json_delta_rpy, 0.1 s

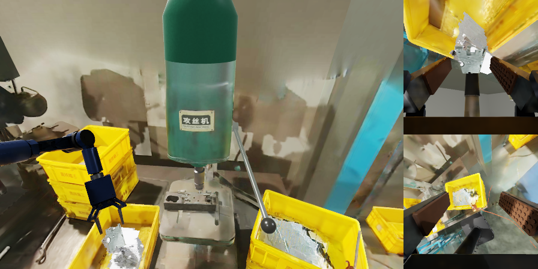R 246 -503 569, 55 2 -84, -52 -77 -36, 75. L 442 312 243, -47 -28 -84, 53 -85 -1, 63. Base. Camera 12 -2 866, 87 0 -50, 0 -100 0

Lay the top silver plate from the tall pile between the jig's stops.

{"left": {"position": {"x": 0.1, "y": 0.0, "z": -1.3}}}
